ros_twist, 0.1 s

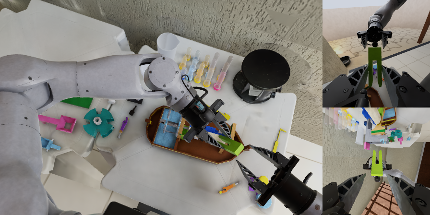R 272 -153 339, 41 91 -11, -91 40 -12, 49. L 297 -99 306, -30 -86 -41, -91 38 -13, 30. Camera 100 12 897, 37 13 -92, 34 -94 0

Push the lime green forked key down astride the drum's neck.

right_twist: {linear: {x: 0.013, y: 0.026, z: -0.003}, angular: {x: 0.00, y: 0.00, z: 0.00}}
right_gripper: {position: 0.048}
left_twist: {linear: {x: 0.000, y: 0.000, z: 0.000}, angular: {x: 0.00, y: 0.00, z: 0.00}}
left_gripper: {position: 0.000}
